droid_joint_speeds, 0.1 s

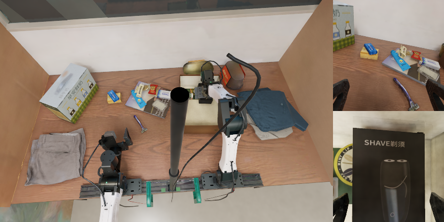R joints 4 125 88 -28 9 3, 507 -247 52, 43 -14 -89, -7 -99 12, 93. L joints -3 2 0 -7 -3 -12, 239 250 173, 99 1 -16, 4 -98 19, 94. Camera -104 18 1007, 47 -2 -88, -6 -100 -2

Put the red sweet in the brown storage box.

[0.10, -0.57, -0.09, -0.36, -0.08, -0.17, 0.00, 0.00, 0.00, 0.00, 0.00, 0.00, 0.00, 0.00]
